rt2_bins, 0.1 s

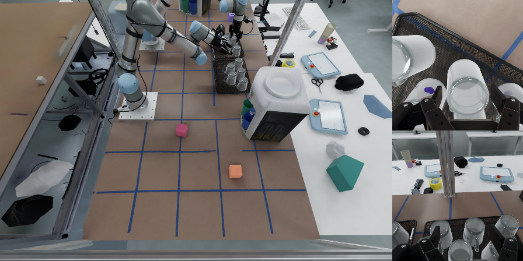R 670 -47 219, 85 -3 -53, -4 -100 0, 77. L 751 292 76, 0 0 -100, 55 -84 0, 76. Camera 432 -1123 1004, -2 48 -88, 100 0 -2

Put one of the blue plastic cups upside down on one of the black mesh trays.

0 135 105 123 127 131 128 29 128 128 128 128 128 128 33
